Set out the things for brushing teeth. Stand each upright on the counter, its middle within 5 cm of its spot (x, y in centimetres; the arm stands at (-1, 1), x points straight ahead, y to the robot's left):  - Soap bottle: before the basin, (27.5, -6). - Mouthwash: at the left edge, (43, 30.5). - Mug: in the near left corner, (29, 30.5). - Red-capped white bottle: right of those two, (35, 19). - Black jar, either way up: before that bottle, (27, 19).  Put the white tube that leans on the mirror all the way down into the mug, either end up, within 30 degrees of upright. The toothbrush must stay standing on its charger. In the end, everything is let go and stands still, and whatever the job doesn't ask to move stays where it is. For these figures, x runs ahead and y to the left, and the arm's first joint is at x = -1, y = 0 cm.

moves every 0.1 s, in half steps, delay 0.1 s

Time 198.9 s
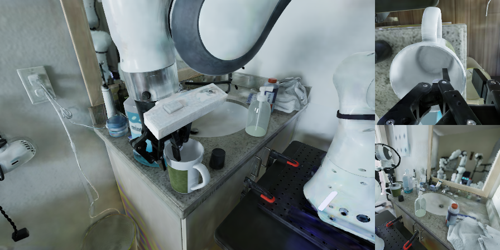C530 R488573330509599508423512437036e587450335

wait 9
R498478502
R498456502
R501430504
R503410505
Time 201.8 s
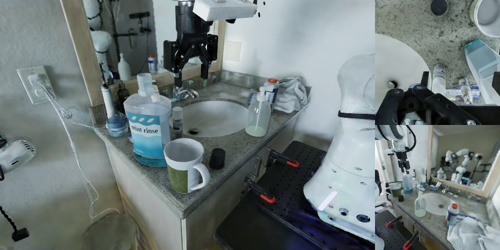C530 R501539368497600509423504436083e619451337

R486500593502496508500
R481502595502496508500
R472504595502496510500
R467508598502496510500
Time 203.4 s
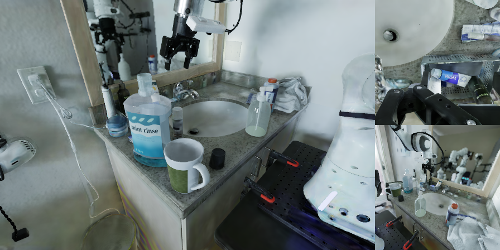C530 R486543419476596510427489432083e597450346

R428524598503498505500
R426524599503498505500
R426526599503498505500
R427526601503498505500
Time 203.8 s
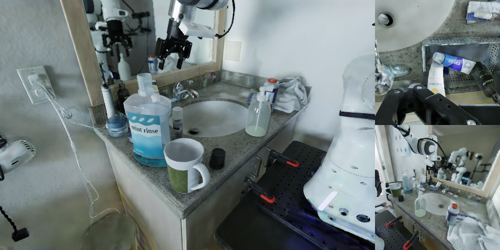C530 R479545429472595510428486432083e587452349

R427528601504498507500
R427528601504498507500
R427530601504496509500
R427532595505496511500
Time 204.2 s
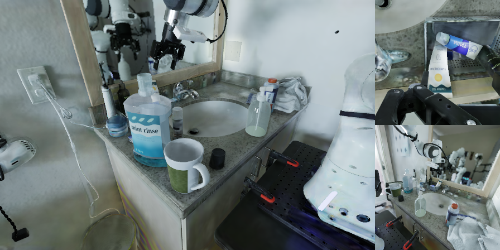C530 R472548441468594510429483431083e575455354

R439528573504496509500
R444530562503498503500
R448530553
R451528546
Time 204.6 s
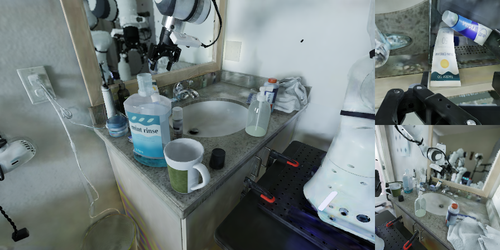C530 R467551451464593511431481431083e567460358

R454528541
R462524533
R467524526
R471524519
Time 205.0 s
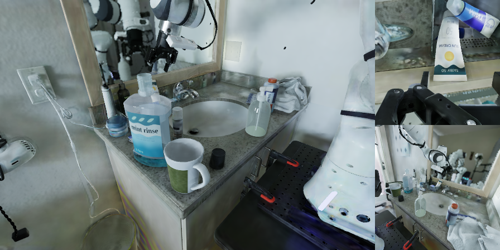C530 R463553456464592512430482431083e563463361

R473526514
R474528512
R474528514
R476526512
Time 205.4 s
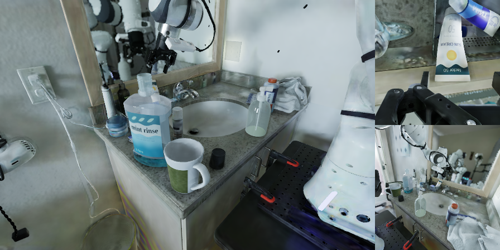C530 R462556458464592512430482431083e561465363

R478520511
R479514509
R479512507
R479510507
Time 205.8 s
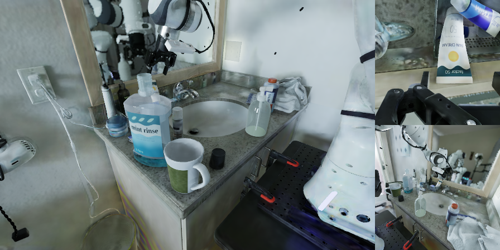C530 R462557458464593512430482431083e559466363

R483510506
R489508505
R495506503
hold
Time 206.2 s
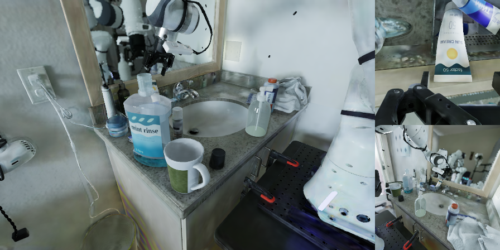C530 R459559459464592512431482430083e558467364

hold
R503496497
R503496495
R503498495
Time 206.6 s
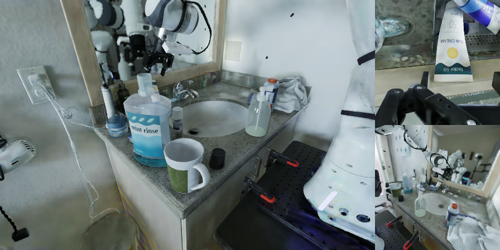C530 R459559460464593511431482430083e557468364

R503498495
R503498495
R503498495
R503498495
R503498495
R503498495
R503498495
R503500495
R503500497
R503502497
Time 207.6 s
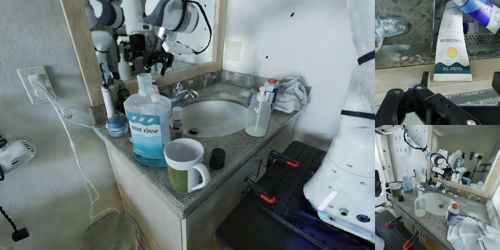C530 R459558460464592511431482430083e557468364

R503502497
hold
hold
hold
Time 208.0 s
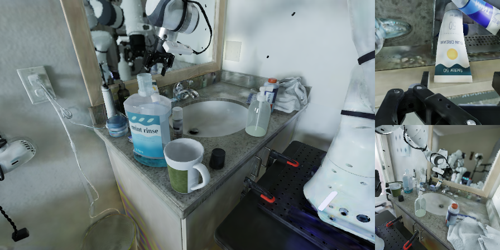C530 R459559459464593511431481430083e557467364

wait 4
R491514506502500498500
R484530510501502494500
R476546514501502494500
R471560519501502494500
R468558524
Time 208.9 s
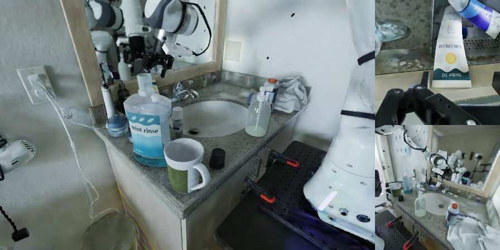C530 R459563458466593510431482430083e556469365

R467550526
R467542528
R469536527
R473524527501506504500
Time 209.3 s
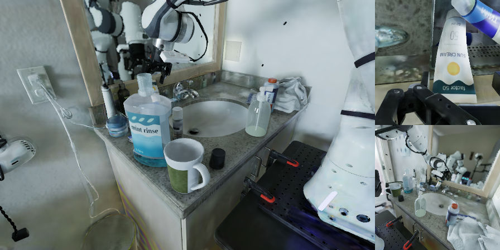C530 R457569458468594510431484429083e553472366

R477516526501506504500
R481508525501506504500
R483506524
R483506522
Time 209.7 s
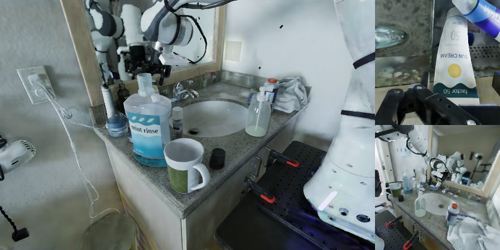C530 R456570459467594510431483430083e552473367

R483506522
R484508520502504502460
R489506513500502500460
R494504508500502500460
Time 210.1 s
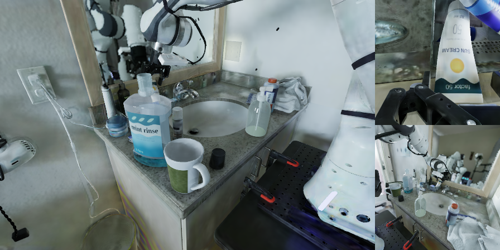C530 R454571461466594511430483430071e551474368

R497500503500502500460
R500498498500500500460
R502500498500500500460
R502500498500500500460
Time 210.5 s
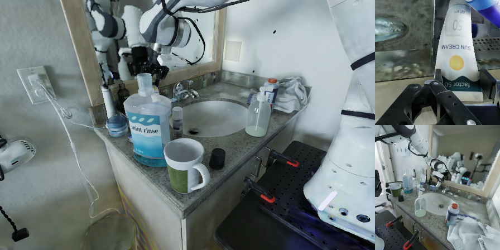C530 R454571462466593511430483431053e550475368

R502500498500500500460
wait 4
R503484495505502505490
R505468495513502511490
R506452492519504518490
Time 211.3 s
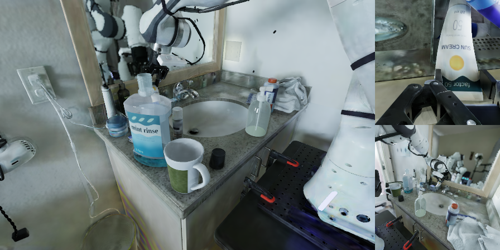C530 R454571462466593512430483431053e550475368

R510438490524504523490
R515424484521502522490
R519418483521500520490
R526418478515498513490
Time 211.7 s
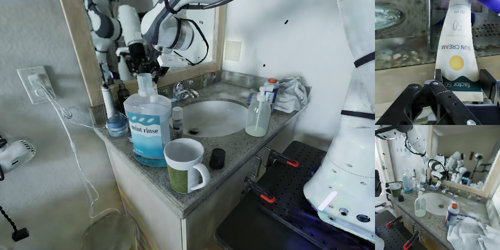C530 R452565463457587523428483432053e553471365

R531424473510496508490
R532430470505496505490
R533432472505496503490
R532452478506496499490
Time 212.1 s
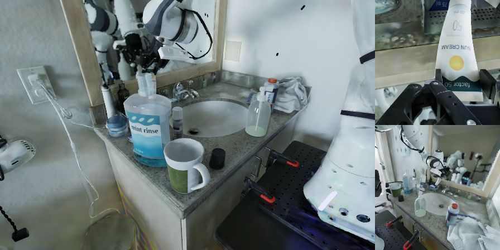C530 R453554461452583527429481432053e558466362

R529472483503496497490
R527488486
R524496488
R523496491
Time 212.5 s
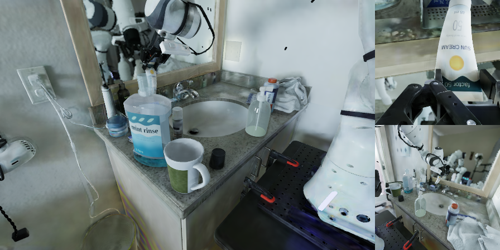C530 R454550460451583528429481432053e561463360

R521494491
R517492492
R512494491
R507496494
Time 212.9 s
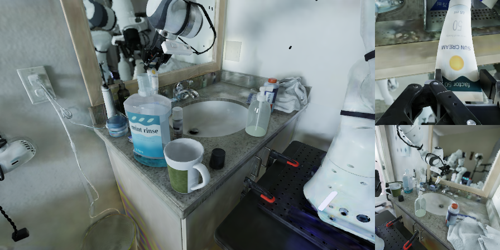C530 R456550459452583528430483431053e562462359

R503498497
hold
hold
R497502503
